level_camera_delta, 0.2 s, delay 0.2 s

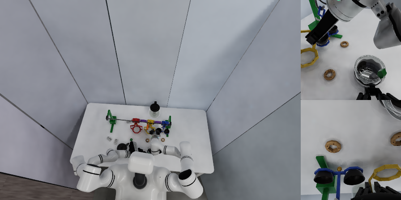R 73 1335 546, 4 71 70, -100 -1 7, 13. L -16 1369 356, 67 71 21, 29 1 -96, 12. Camera 1409, 2 84 54, 100 -3 0

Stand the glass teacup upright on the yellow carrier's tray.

R508483466490499500503 L500500500500500500488
